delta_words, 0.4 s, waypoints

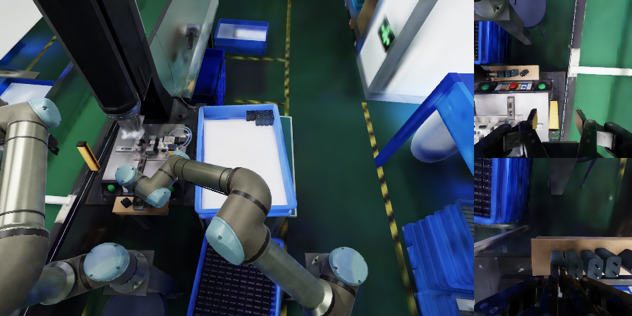R -380 1083 462, 0 99 12, -100 0 1, 4. L -664 733 495, 0 100 8, -100 0 1, 59. Camera 1070, 1 84 54, 100 -1 0

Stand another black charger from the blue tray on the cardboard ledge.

R right 1 up 13 near 1 tipaway 0 open 15 L right 0 open 1
